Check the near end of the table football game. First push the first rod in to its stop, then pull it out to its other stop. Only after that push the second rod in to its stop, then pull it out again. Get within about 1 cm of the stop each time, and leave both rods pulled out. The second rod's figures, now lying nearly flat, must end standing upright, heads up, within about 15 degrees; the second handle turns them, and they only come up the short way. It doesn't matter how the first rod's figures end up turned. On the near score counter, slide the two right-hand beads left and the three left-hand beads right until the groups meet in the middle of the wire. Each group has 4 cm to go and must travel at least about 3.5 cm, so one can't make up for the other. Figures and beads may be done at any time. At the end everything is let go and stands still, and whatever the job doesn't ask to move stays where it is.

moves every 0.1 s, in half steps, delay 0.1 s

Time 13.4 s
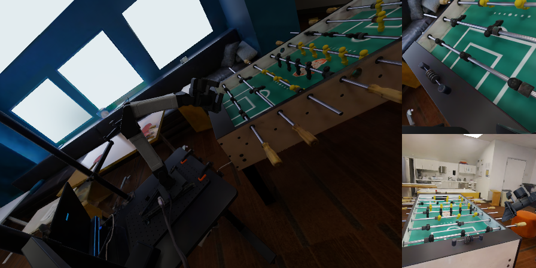C530 R463599448531557576563548439074

R531454397534580526500
R531462397532580527500
R533466395532578527500
R532472393532578527500
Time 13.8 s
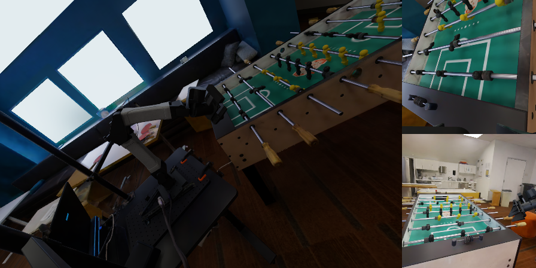C530 R467598429551557565523564426074

R533476388531580525500
R531482387529580526500
R533486386529580526500
R534492384528580528500
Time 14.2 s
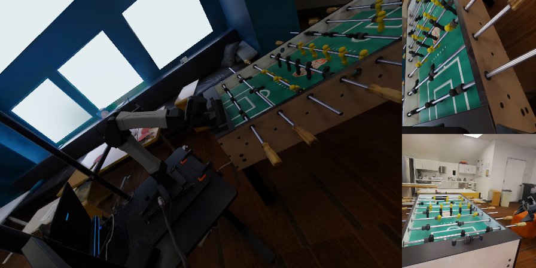C530 R472600410564561547480572434074

R530500383528578530500
R531514379527578532500
R538524375527578532500
R551532369526576530500
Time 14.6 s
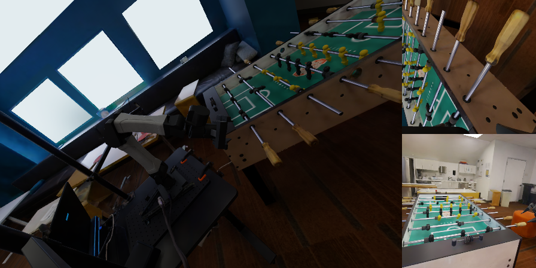C530 R476604390569568526445572458074

R561532367523572525500
R566534388516552514500
R568536410510536506500
R554528451506518499500
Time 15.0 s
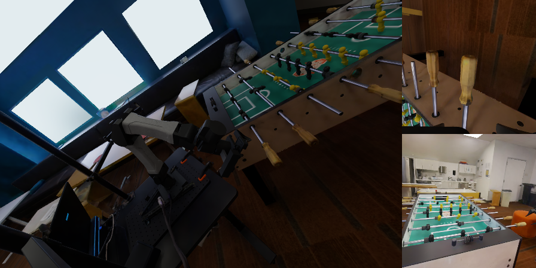C530 R484614369562578510423563488074

R546520478503508495500
R537494492499502490500
R534474495498500486500
R532460496497500482500
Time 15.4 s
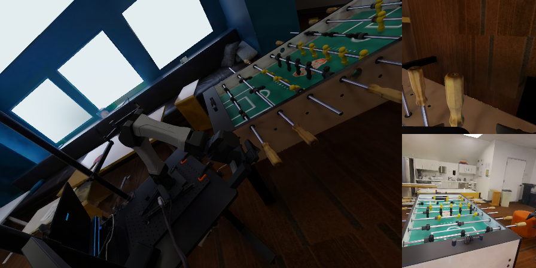C530 R486623365558581509419558493074

R530460496498500484500
R528462497498500484500
R526462497498500486500
R524466498498500486500
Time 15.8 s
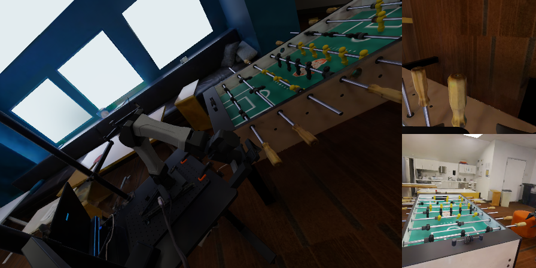C530 R488622365559580508420560493074

R517472502499500490500
R507482504500500494500
R501486506
R499488504
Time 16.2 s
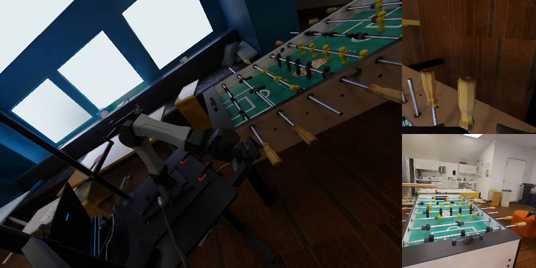C530 R490620364563578507423563493074

R499490502
R499492502
hold
hold
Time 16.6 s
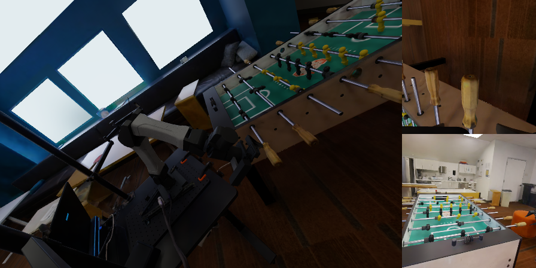C530 R491618364564577508424564493074

R498504500
R498504500
R498504500
R498504500
R498504500
R498504500
R498504500
R498504500
R508510500500500500500
R518518497500502498500
R535540499
R552564501
R562586507
R562594509
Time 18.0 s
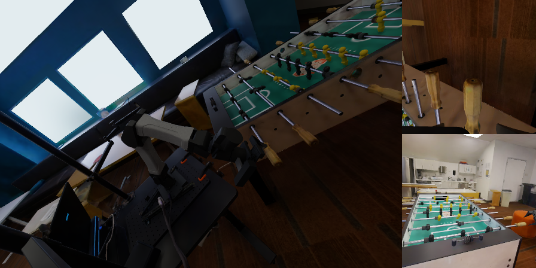C530 R495623365565576508424565494074

R557578506498500500500
R554562501
R545540497
R534532497
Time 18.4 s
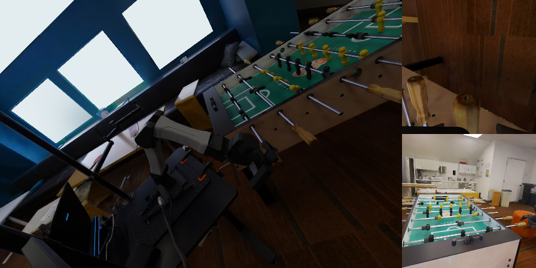C530 R502634367563577509423564494074

R522526498
R514524498
R508524498497502503460
R506524499497502503460
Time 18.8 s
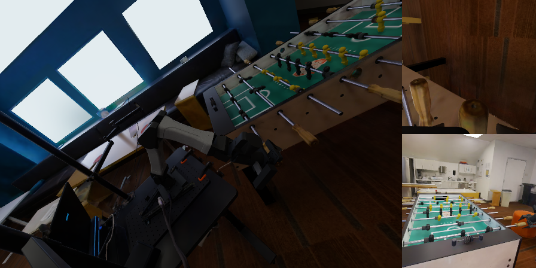C530 R505634367565576509424565494067

R506524499497502505460
R506522500499500502461
R508516500500500500468
R506516500500500500468
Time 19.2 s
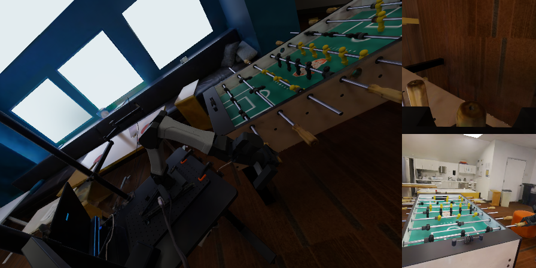C530 R504635366563577508423564494033

R506516500500500500468
R509516510498502499490
R508514523498506499490
R502510555500506498490
R496506590500508498490
R492506620501506498490
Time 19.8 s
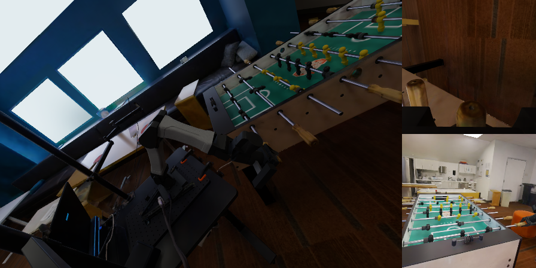C530 R504635368563577506423564494033

R489506635
R492506620503502497490
R493508595501502498490
R496508565
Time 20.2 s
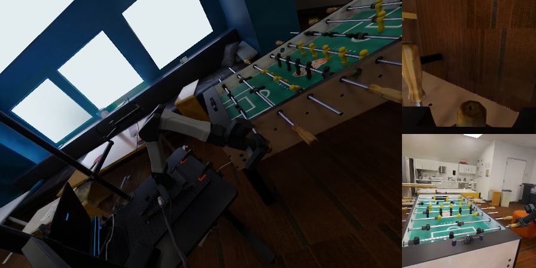C530 R502635389562578508422563493033

R499508544499504496490
R498508540
R496508550
R496508555503496497490
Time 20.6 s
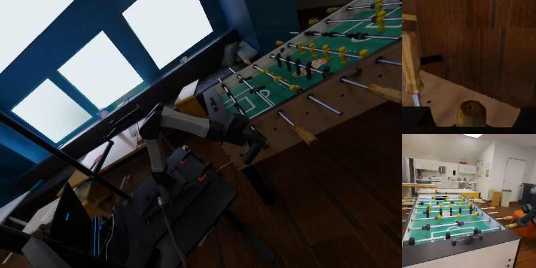C530 R501635393562578504422563493033

R495508561507494496490
R496508555510490498490
R495508551512488497490
R497508538512488497490
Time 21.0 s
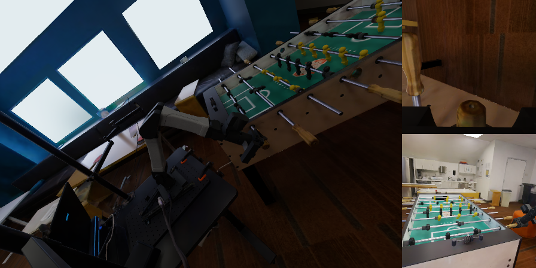C530 R502635393563578500422562493032

R498508525512488497490
R499508527512488497490
R499508527512488497490
R499508527512488497490
R499508527512490497490
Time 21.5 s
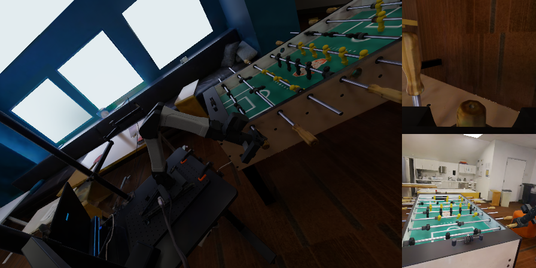C530 R502635393563578500422562493032

R499508527512490497490
R499508527512490497490
R499508527510490498490
R499508527510492498490
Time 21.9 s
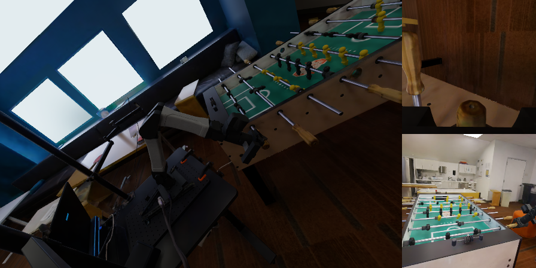C530 R502635393563578501422563493032

R499508527510492498490
R499508527510492498490
R499508527510492498490
R499508527510492498490
R499508527510492498490
R497504511510488499490
R495504497510484499490
R499504457508484500490
R501506417506484500490
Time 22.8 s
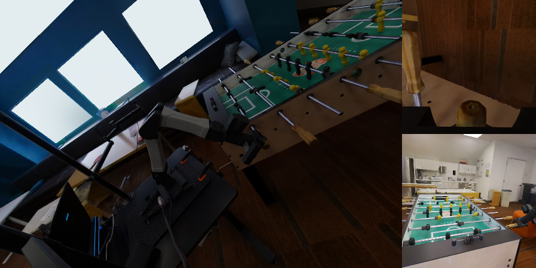C530 R501635393563577506423563492032

R506508372502490501490
R511508334497498503490
R513510319493502504490
R514510321490504502490
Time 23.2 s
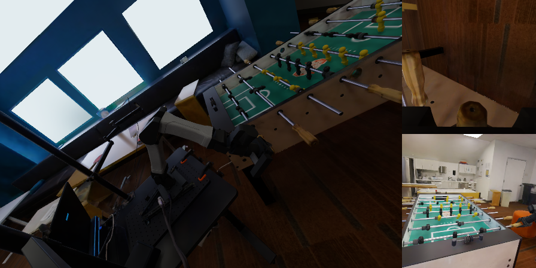C530 R503635377563576516424564492032

R512510346490506502490
R512508371492506502490
R511508404495506503490
R508510426495504503490
